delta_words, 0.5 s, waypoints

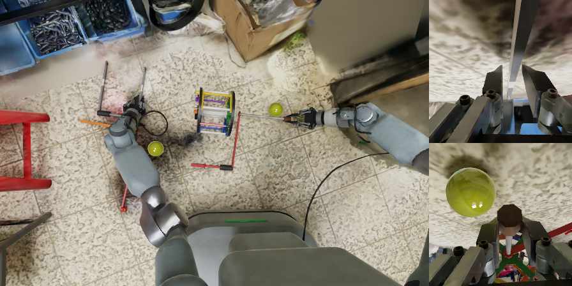R 412 1013 153, -72 69 6, -9 -1 -100, 22. L -238 1087 256, 9 71 70, -99 0 13, 20. Camera 1105, 9 100 5, 100 -9 0

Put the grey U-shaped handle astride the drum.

R close 22 L down 6 away 4 tipaway 0 close 20
